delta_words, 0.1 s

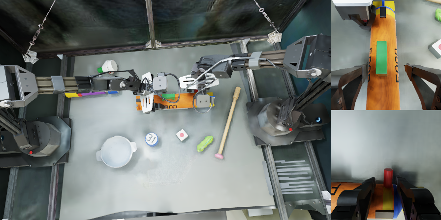R 120 796 358, 0 100 2, 100 0 8, 35. L -14 754 301, 67 74 4, 4 1 -100, 60. Camera 835, -1 95 32, 100 1 0

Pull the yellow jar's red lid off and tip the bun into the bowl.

R right 2 up 1 away 6 cw 1 open 1 L left 24 up 33 away 5 tipaway 1 tipright 2 open 1
